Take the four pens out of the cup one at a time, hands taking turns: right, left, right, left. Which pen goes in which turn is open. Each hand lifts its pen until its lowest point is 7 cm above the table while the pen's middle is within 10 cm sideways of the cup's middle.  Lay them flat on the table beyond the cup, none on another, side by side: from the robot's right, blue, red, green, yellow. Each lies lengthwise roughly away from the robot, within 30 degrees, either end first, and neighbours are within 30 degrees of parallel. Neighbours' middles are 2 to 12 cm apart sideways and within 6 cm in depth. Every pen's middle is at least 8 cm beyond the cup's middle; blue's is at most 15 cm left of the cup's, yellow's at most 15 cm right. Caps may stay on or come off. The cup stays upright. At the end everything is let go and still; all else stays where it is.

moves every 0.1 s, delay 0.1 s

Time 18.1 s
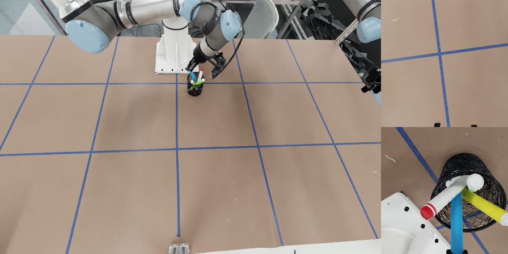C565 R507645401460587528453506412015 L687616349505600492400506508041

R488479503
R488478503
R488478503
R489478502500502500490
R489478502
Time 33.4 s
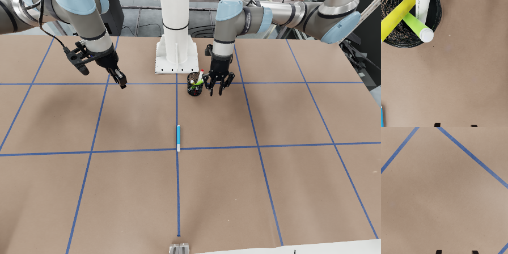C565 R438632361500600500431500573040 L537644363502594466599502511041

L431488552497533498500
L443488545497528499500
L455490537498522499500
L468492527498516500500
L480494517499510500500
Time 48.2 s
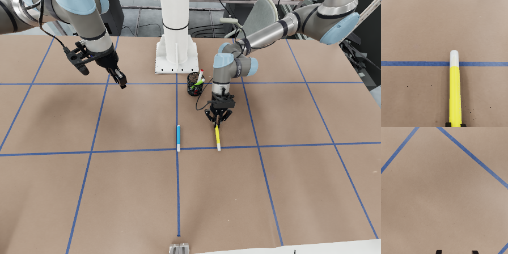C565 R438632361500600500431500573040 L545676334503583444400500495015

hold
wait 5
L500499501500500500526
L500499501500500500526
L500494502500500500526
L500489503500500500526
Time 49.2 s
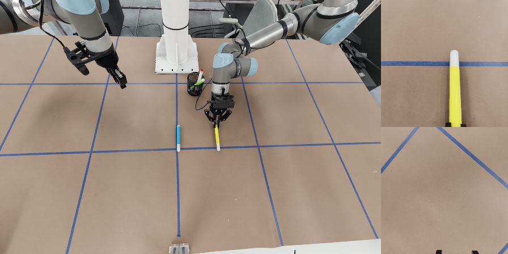C565 R438632361500600500431500573040 L545676334503583444400500495019

L501485505503500500518
L501483506505500500500
L503482506510500500500
L504482506513500501500
L506482506516500501500
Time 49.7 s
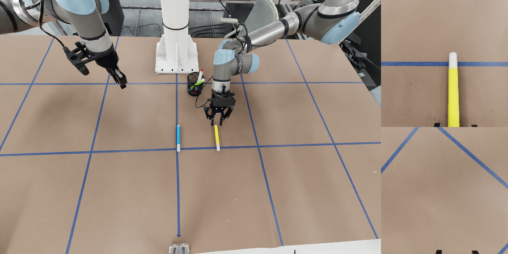C565 R438632361500600500431500573040 L545672336503585448400500495041

L507482506518500501500
L506485505514500501500
L504489503510500501500
L503493502505500500500
L502496500
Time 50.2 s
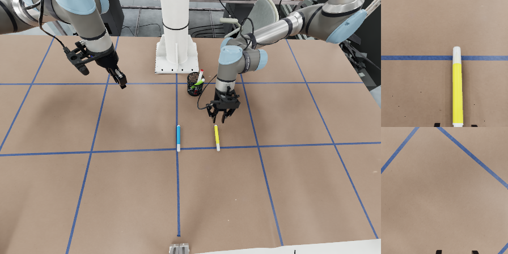C565 R438632361500600500431500573040 L546668338502592461400500495041

L501497500
L501498499
L500498499
L500498499
L500498499
L501498499
L501498499
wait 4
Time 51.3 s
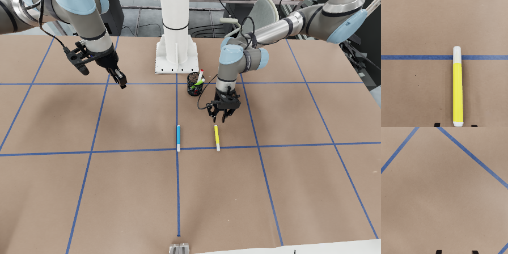C565 R438632361500600500431500573040 L546667338502593463400500495041

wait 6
L510497502502501499500
L536486507506504497500
L572468517512507495500
L608446533519511493500
L593451530516509495500
L607435547520511496500
L608422563522512499500
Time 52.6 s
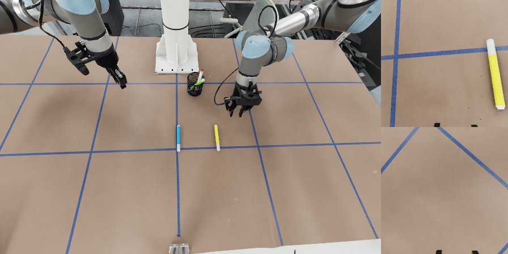C565 R438632361500600500431500573040 L568657343505596474400506503041

L585435554518510500500
L581427566519510502500
L567429567517509504500
L552438560514507505500
L535455544510505504500
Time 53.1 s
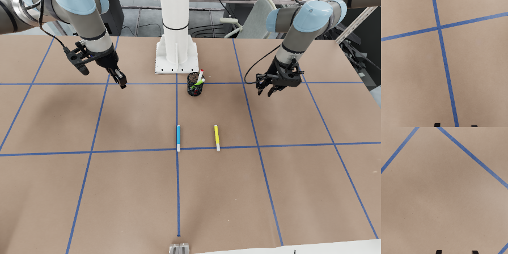C565 R438632361500600500431500573040 L595636361503600493401504515041

L520472528506503503500
L510485515503502502500
L505493507
L502497503
L501499502
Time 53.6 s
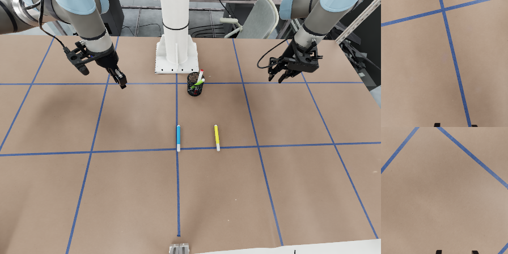C565 R438632361500600500431500573040 L602628369500600500402500518041

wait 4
R503501500
R512504500500503498500
R527508501500506497500
R545512502500511495500
R564516504501516493500
R581518507502520491500
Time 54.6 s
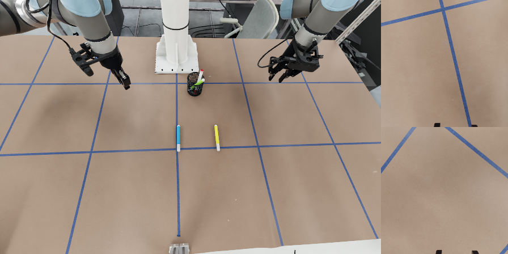C565 R443634361502600500435501576040 L602627370500600500402500518041

R597520512503524489500
R609520517505527488500
R619519523506529487500
R625516529508531486500
R627513535510531486500
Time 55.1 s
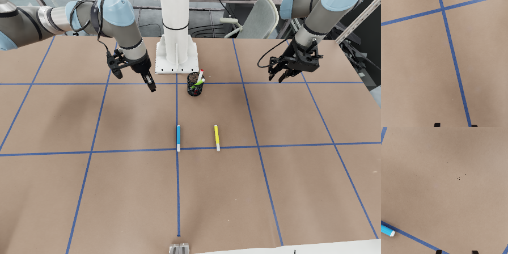C565 R472640364513599502456504590040 L602627370500600500402500518041

R598508529508524490500
R596505532509524490500
R593502535510523491500
R596499539511524490500
R594497541512523491500
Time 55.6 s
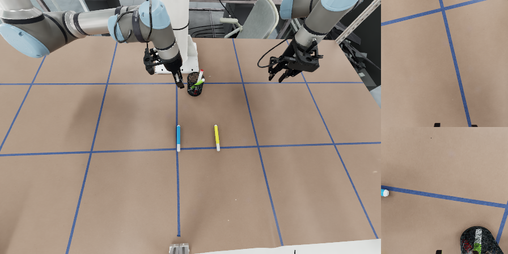C565 R504643374526597505483499598040 L602627370500600500402500518041

R585495539511521491500
R571495534510518493500
R553495526508513495500
R534496517505509497500
R520497510503505498500
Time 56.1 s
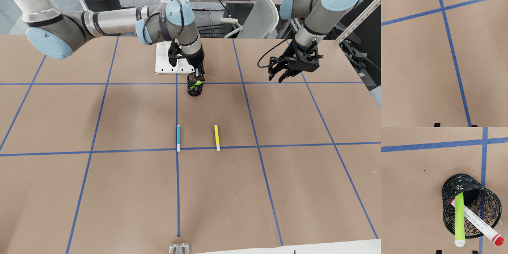C565 R527642384535593509503489599040 L602627370500600500402500518041

R511498506502503499500
R506499503
R503499502
R502499501
hold
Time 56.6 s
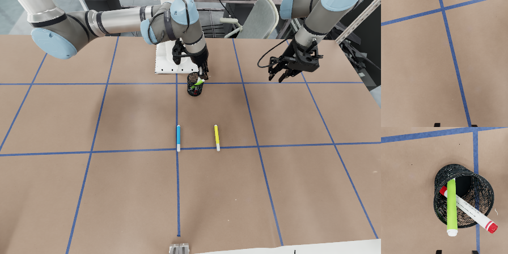C565 R530641386536593510506487599040 L602627370500600500402500518041

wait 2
R499503501
R497507501
R496510501
R495513501
R494514500
R494514500
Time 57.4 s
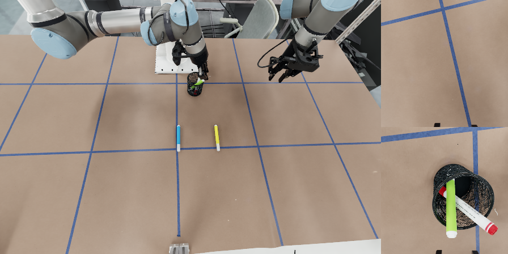C565 R530643387537592510506486599040 L602627370500600500402500518041

R494513500
R495512500
R496511500
R496510500
R496510500
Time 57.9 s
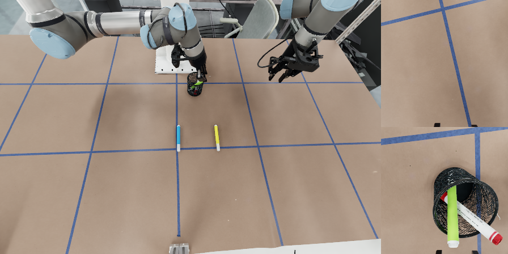C565 R529646387537592510506486599040 L602627370500600500402500518041

R497509500
R497509500
R497508500
R497507500
R497507500
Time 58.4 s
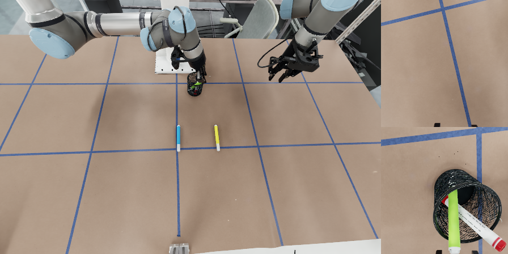C565 R529648387537592510506486599040 L602627370500600500402500518041

R498506500
R498506500
R498506500
R498506500
R498507500
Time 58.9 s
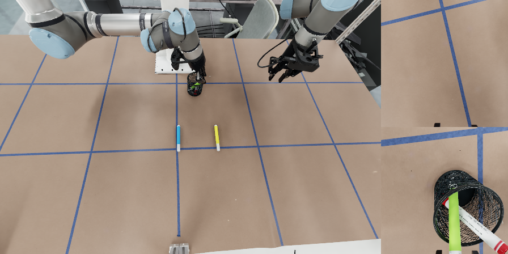C565 R529649387537592510506486599040 L602627370500600500402500518041

R498507500
R498507500
R498506500
R498506500
R498505500
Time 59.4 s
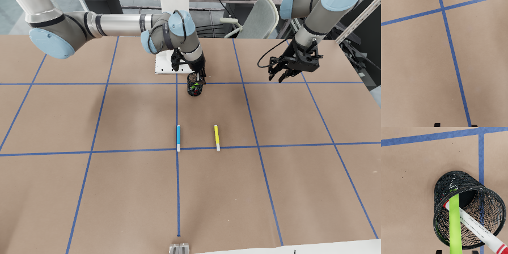C565 R529650387537592510506486599040 L602627370500600500402500518041

R498504500
R498503500
R498503500
R498502500
R498502500
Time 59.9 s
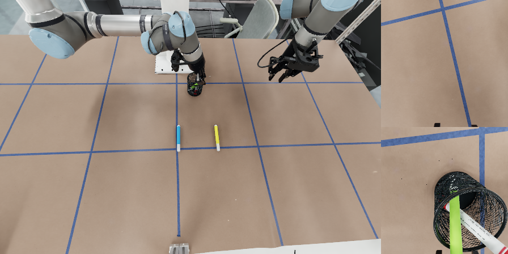C565 R529651387536593510506486599040 L602627370500600500402500518041

hold
hold
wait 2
R500500500500501500460
R500499500500501500460
R501499500500501500460
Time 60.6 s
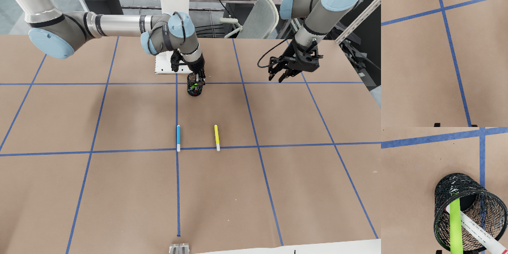C565 R528652387536593510506486599040 L602627370500600500402500518041

hold
R501498500500500500476
R501498500500500500485
R503494499500500500485
R506489499500500500485
R509484498
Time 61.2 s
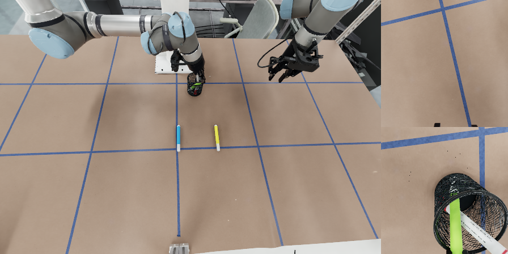C565 R528652387536593510507486599015 L602627370500600500402500518041

R511480497
R512478496
R512477495
R513476495
R513476495
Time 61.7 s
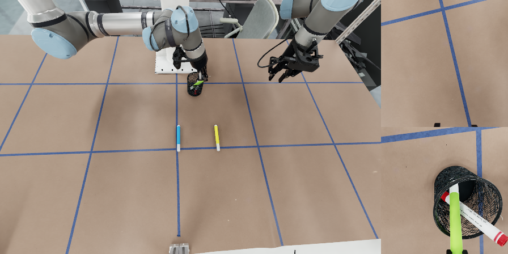C565 R531647386536593510507486599015 L602627370500600500402500518041

R513476496
R513476496
R513476496
R513476495
R513476495
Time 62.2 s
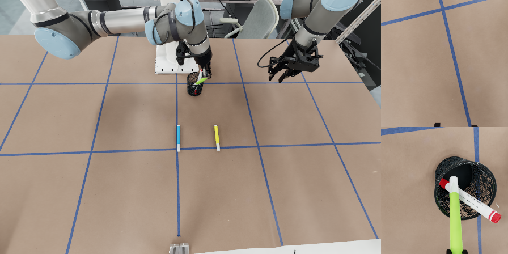C565 R534641385536593510507486599015 L602627370500600500402500518041

R512476496499498500490
R511475496499492504490
R509475497499486507490
R507474497499481511490
R505475498498477513490
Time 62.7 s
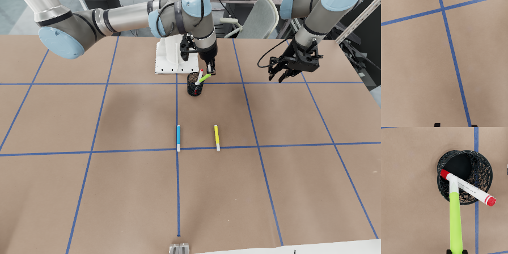C565 R538634384533594511502487599015 L602627370500600500402500518041

R503474498497476514490
R501474499497475514490
R500479499497480510490
R500485499498486507490
R500490498499492504490
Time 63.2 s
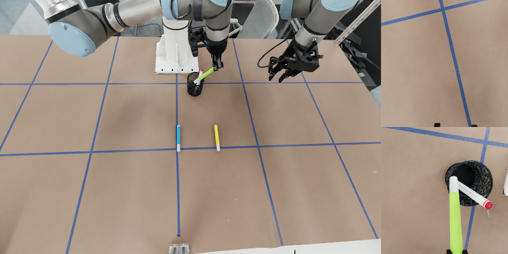C565 R538628384517597515480489597015 L602627370500600500402500518041

R500494498499496502490
R501496498
R501497498
R501497499
R501497499
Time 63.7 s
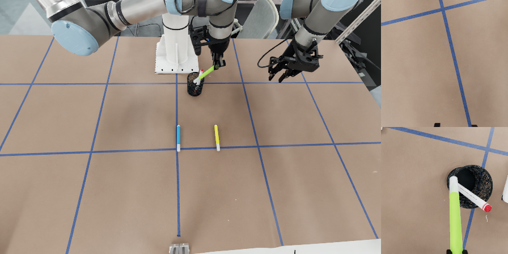C565 R538626384513598515476489596015 L602627370500600500402500518041

R501497499
R501497499
R501497499
R501498499
R501498499
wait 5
R500502499
R500507495498496500490
R500515488495492499490
R501524480491486499490
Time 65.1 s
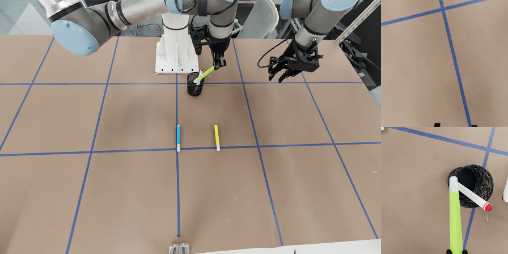C565 R538626383513598514475489596015 L602627370500600500402500518041

R501534471486480500490
R499544464483475501490
R499551458479470502490
R497556453477465504490
R496559448475462505490
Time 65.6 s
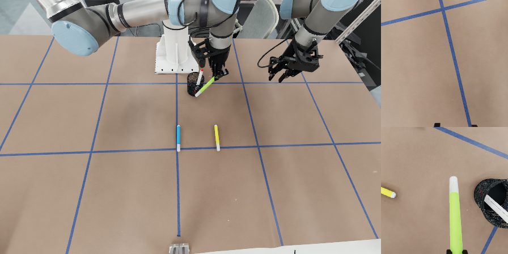C565 R539635374512599502455503589015 L602627370500600500402500518041

R494561445474459508490
R491561443473457510490
R489560443472457513490
R487558444472457515490
R485555447473458517490
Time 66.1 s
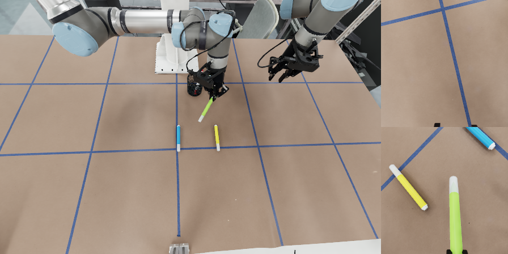C565 R538653357508597479421519559015 L602627370500600500402500518041

R483551450474460518490
R482546454476463519490
R482540459478466519490
R482534464481470518490
R484529471483475517490
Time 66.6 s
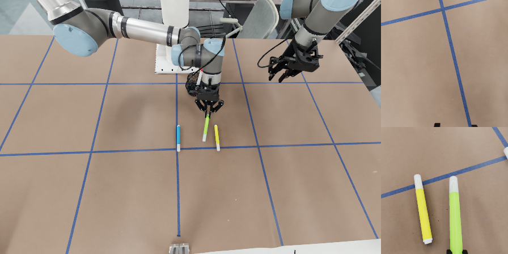C565 R533667342505590456402514517015 L602627370500600500402500518041

R486523477487480514490
R489517484490486511490
R492512491494491507490
R495508496497495504490
R496506499498497502490
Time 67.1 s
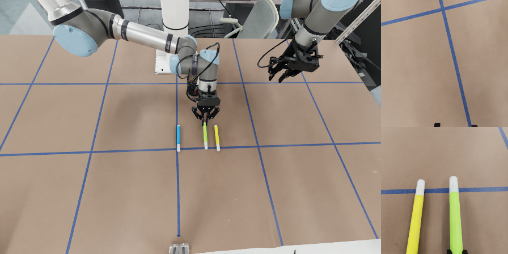C565 R530672334503584445400501497015 L602627370500600500402500518041

R497505501
R498504501
R498503502
R498503502
R498503502
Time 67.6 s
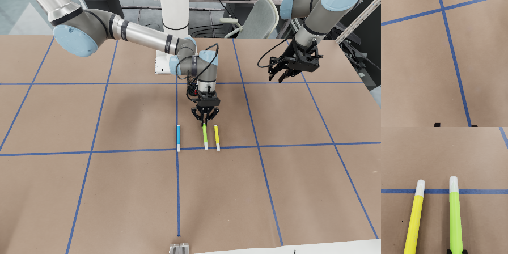C565 R529673334503583444400500495015 L602627370500600500402500518041

R498503502
R499503502
R499502502
R500502502
R500501501
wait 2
R500502500
R500503500
R500504500
R500504501
R500504501
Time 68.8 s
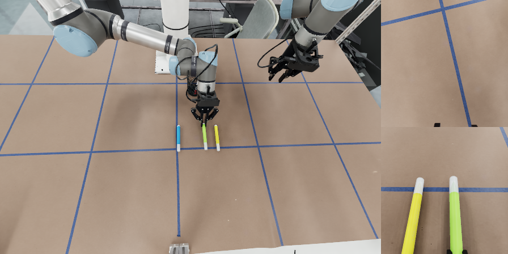C565 R529674334503583444400500495015 L602627370500600500402500518041

R500504501
R500504500
R500504500
R500504500
R501504500
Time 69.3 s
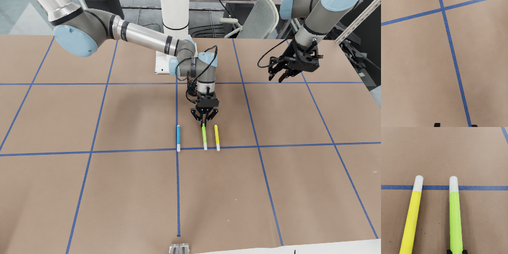C565 R529675334503583444400500495015 L602627370500600500402500518041

R501503500
R501502500
hold
hold
hold
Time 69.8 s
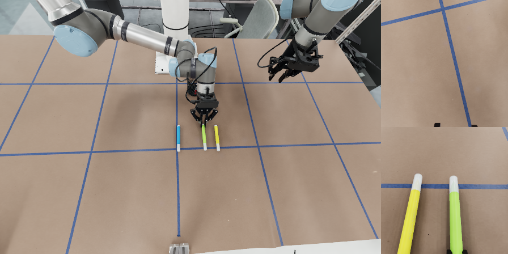C565 R529676334503583444400500495015 L602627370500600500402500518041

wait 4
R500499500500500500525
R500498500500500500525
R500494502500500500525
R500489503500500500525
R499486504503500500515
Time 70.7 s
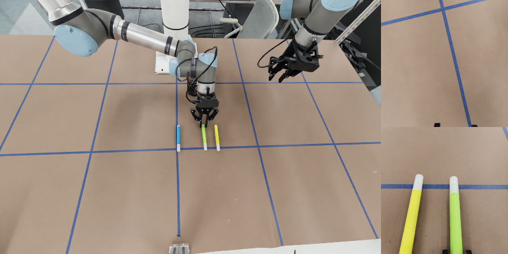C565 R529676334503583444400500495032 L602627370500600500402500518041

R498484505505500500500
R495484506510500501500
R493484505513500501500
R492484505516500502500
R490484505518500502500
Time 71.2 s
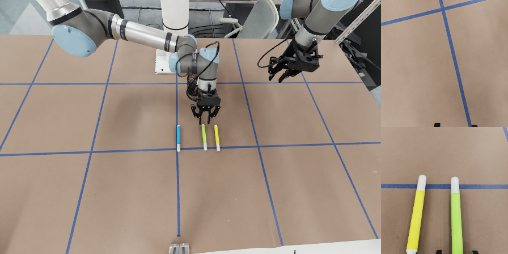C565 R529671336503587450400500495040 L602627370500600500402500518041

R492487503514500501500
R495490502510500500500
R497493500506500500500
R498496499
R498498499
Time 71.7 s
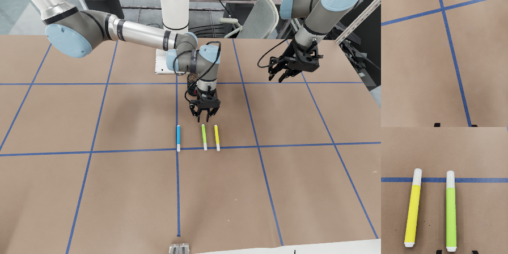C565 R527668338502593462400500495040 L602627370500600500402500518041

R499498498
R499499498
R499499498
R499499498
R499499498
R499499498
R499499498
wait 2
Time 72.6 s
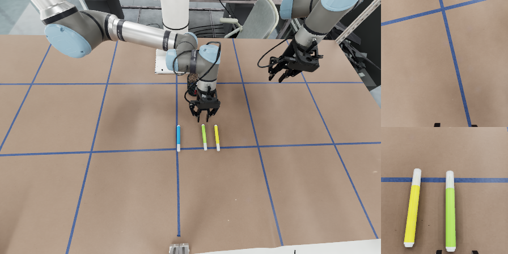C565 R527668338502593463400500495040 L602627370500600500402500518041

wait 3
R495500501
R482500500502500501500
R462499500504500501500
R436498500507500502500
R412494503510500503500
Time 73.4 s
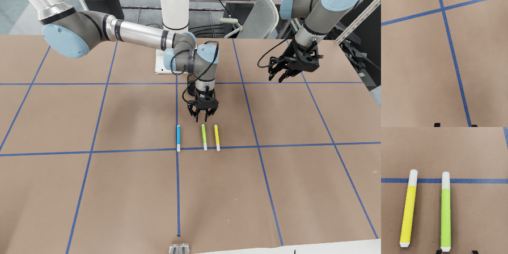C565 R524667337502593464400500494040 L602627370500600500402500518041

R391487508513500503500
R373479514515500503500
R398481513512500502500
R390473520513500502500
R385465528514500501500
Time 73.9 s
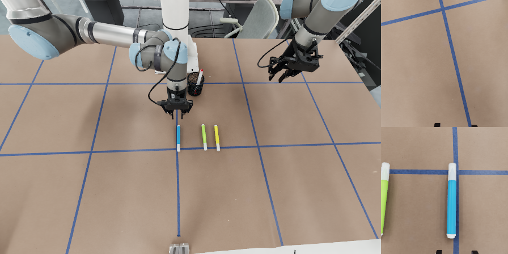C565 R494662339499597476400498494040 L602627370500600500402500518041

R376455537515500501500
R401462532512500500500
R402456538512501500500
R408454541512501499500
R412452543511501499500
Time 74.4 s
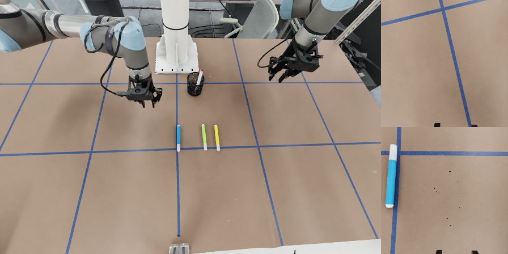C565 R462651348499599489400498494040 L602627370500600500402500518041

R422454542510501499500
R440463534508501499500
R460475523505501500500
R476486514503500500500
R487493507
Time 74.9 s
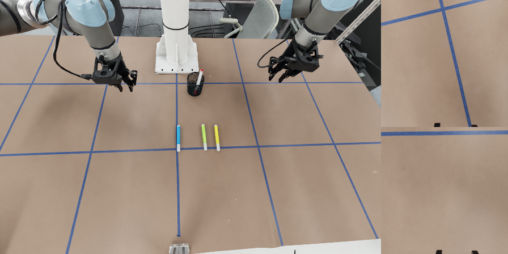C565 R441638359500600499400500495040 L602627370500600500402500518041

R493498504
R496500502
R497501501
R498501501
hold
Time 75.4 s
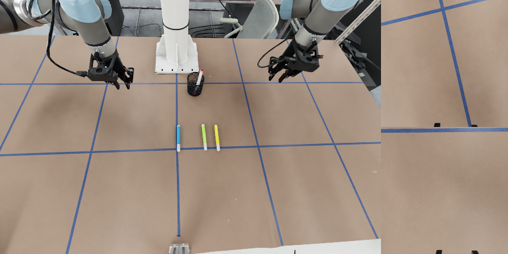C565 R439637360500600500400500495040 L602627370500600500402500518041

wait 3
L494502500501500499500
L479510502503501499500
L456520506507503498500
L429530513511505497500
L402537523515507496500
L378539536518508496500
L400530532515507496500
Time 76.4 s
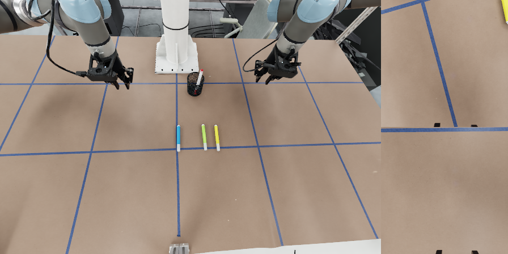C565 R438637360500600500400500495040 L586634372502600508402500522041

L389526544516507496500
L383519556516508495500
L407513547513506496500
L401507557513507496500
L405500561513507496500
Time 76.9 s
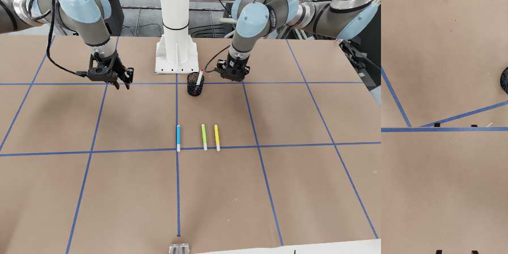C565 R438637361500600500400500495040 L553642385507597524404500529041

L411496561512507496500
L427494553510506496500
L450494537507504497500
L470496523504502498500
L485498513
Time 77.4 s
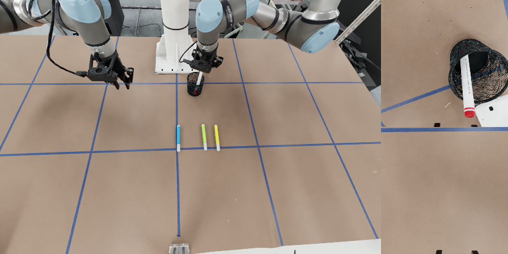C565 R438637361500600500400500495040 L530641400513593534406500535041

L493499506
L497500503
L498500502
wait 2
L498504498
L497507496
L496509495
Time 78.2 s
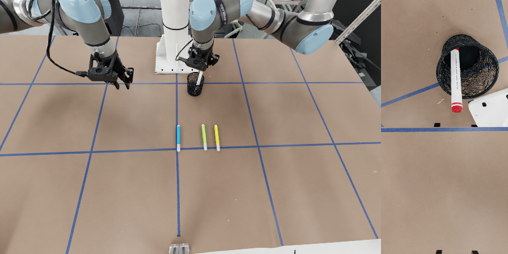C565 R438637361500600500400500495040 L527641403514593535407500536041

L496511494
L497511494
L497511495
L497510495
L498509496
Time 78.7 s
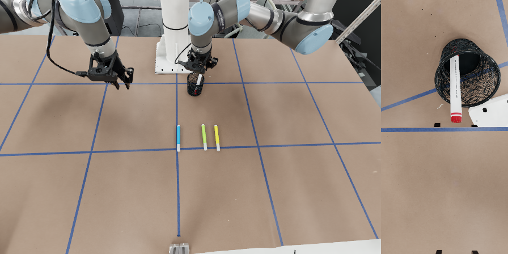C565 R438637361500600500400500495040 L526644401514593535407500536041

L498509497
L499508497
L499508498
L499507498
L500507498
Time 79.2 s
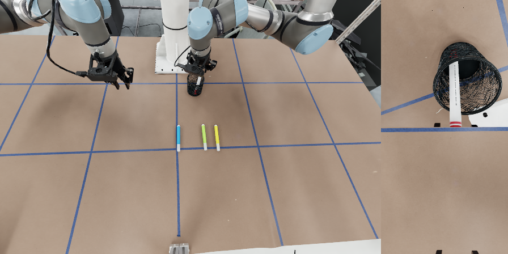C565 R438637361500600500400500495040 L525646400514593535407500536041

L500506499
L500506499
L500505500
L501505500
L501505500
